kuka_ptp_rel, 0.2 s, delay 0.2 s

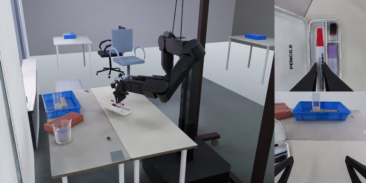R joints 4 5 -1 -106 -4 1 32, 444 -227 96, 93 1 -36, 2 -100 2, 99. L joints 51 -19 -68 79 53 -10 -64, 480 -3 78, 19 -38 -91, -89 -46 1, 12. Camera 936 1691 797, -32 -88 -34, -94 34 0

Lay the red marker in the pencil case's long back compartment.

L: PTP_REL {A1 -0.89, A2 0.37, A3 0.37, A4 -0.80, A5 -0.70, A6 -0.51, A7 0.52}
L: GRIP(0.0)
